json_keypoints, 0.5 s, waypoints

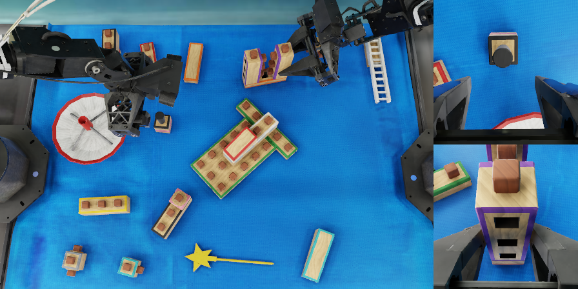R 240 -125 51, -19 84 -51, 98 21 -2, 31. L 116 146 88, -3 -27 -96, -99 10 0, 54. Camera -174 -5 791, 30 2 -95, 2 -100 -2
{"right": {"points": [262.2, -226.2, 112.1, 214.9, -130.5, 51.5, 265.0, -120.0, 50.7]}, "left": {"points": [119.3, 178.1, 204.0, 79.3, 150.0, 88.3, 153.1, 142.5, 88.4]}}

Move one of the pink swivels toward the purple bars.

{"right": {"points": [262.3, -226.2, 112.2, 230.1, -127.4, 51.3, 249.6, -123.3, 51.0]}, "left": {"points": [117.9, 165.3, 133.5, 77.6, 137.8, 17.5, 152.6, 130.0, 17.8]}}
